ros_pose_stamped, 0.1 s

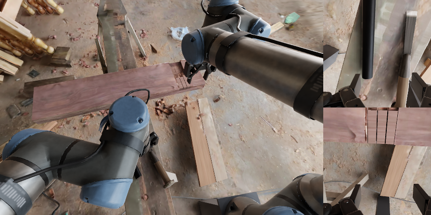R 535 -221 153, -17 4 -98, 18 -98 -7, 73. L 264 49 111, -7 0 -100, 45 -89 -3, 72. Camera 148 24 699, 44 -12 -89, -15 -99 6
right_pose: {position: {x: 0.5349, y: -0.2214, z: 0.1528}, orientation: {x: -0.992, y: -0.095, z: 0.082, w: 0.029}}
right_gripper: {position: 0.0728}
left_pose: {position: {x: 0.2639, y: 0.0485, z: 0.1113}, orientation: {x: -0.973, y: -0.230, z: 0.032, w: 0.009}}
left_gripper: {position: 0.0723}

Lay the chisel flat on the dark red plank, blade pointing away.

right_pose: {position: {x: 0.5087, y: -0.1949, z: 0.1510}, orientation: {x: -0.980, y: -0.198, z: -0.003, w: -0.001}}
right_gripper: {position: 0.0723}
left_pose: {position: {x: 0.2328, y: -0.0076, z: 0.1049}, orientation: {x: -0.983, y: -0.186, z: -0.005, w: -0.003}}
left_gripper: {position: 0.0722}
